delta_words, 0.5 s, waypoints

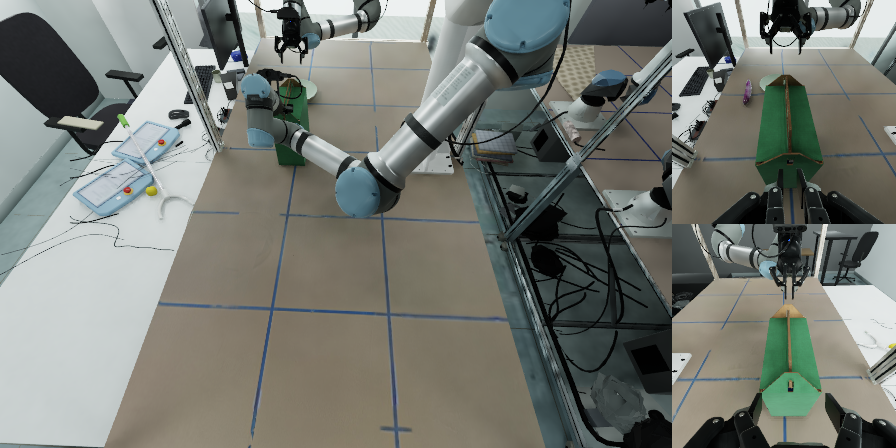R -189 657 1299, -4 71 -71, -100 0 6, 79. L -208 681 982, 5 72 69, 100 0 -7, 20. Camera 996, 1 83 57, 100 -1 0

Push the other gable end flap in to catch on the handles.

R right 0 tipaway 0 close 1 L down 11 near 3 tipaway 0 open 1
